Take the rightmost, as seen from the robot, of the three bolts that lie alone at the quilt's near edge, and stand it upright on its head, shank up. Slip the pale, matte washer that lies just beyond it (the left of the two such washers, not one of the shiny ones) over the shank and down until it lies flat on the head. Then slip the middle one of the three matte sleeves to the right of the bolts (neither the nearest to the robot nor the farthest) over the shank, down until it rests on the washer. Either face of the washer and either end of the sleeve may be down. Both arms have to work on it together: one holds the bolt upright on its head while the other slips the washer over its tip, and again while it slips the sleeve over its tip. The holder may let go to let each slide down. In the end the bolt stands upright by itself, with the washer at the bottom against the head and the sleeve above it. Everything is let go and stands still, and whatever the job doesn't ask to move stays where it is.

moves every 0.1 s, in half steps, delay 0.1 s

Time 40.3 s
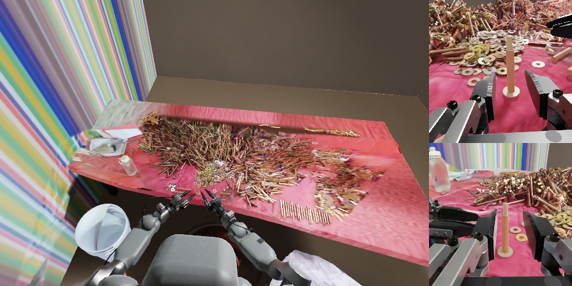C549 R494796414441507580580499560029e586753288 L478805416567522571573500432030e402756283

R489492498 L505500495
L502502498
L502502498
L502502498
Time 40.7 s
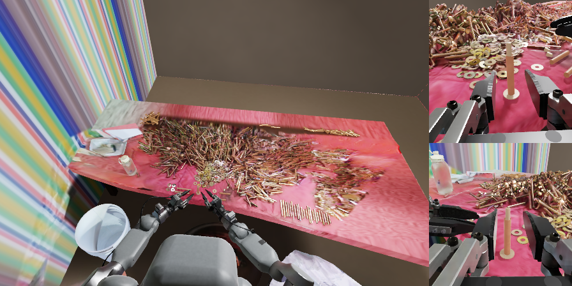C549 R494794413440506580580500560029e587753286 L478804415567521571573500431030e400755282

hold
hold
hold
hold
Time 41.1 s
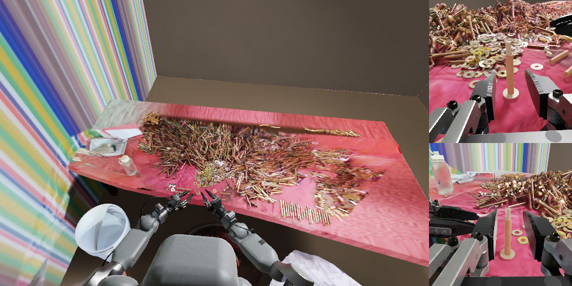C549 R493794413440506580580500560029e587753286 L478804415567522571573500431030e400755282

hold
hold
hold
hold
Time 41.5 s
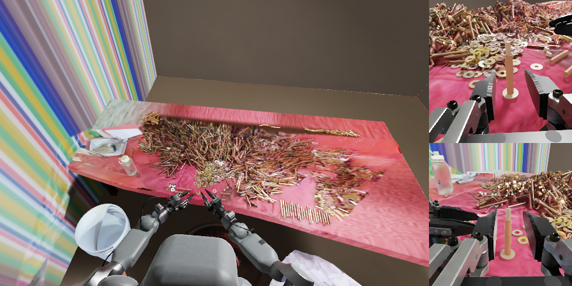C549 R493794413440506580580500560029e587753286 L478804415567522571573500431030e400755282

hold
hold
hold
